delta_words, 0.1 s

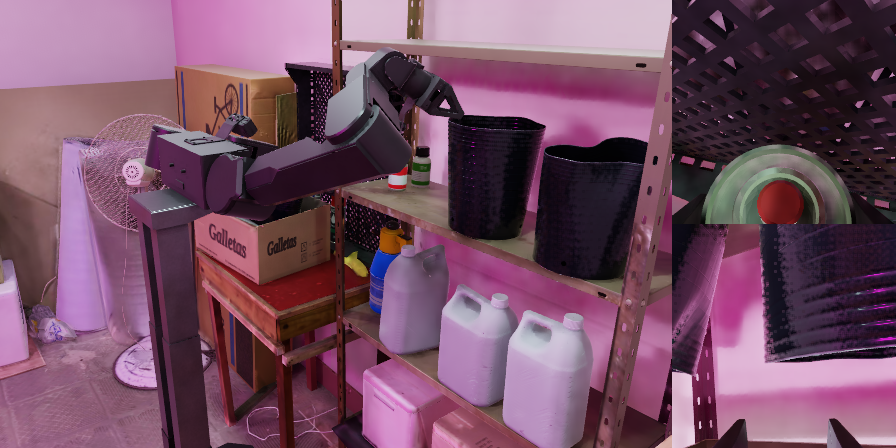R 240 181 1161, 81 55 20, -20 -7 98, 32. L 10 623 2046, 51 64 58, 75 0 -66, 56. Camera 848, 0 34 94, 100 0 0

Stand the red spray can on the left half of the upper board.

R tipaway 0 open 4 L right 9 up 28 near 1 tipaway 1 cw 1 tipright 2 close 16
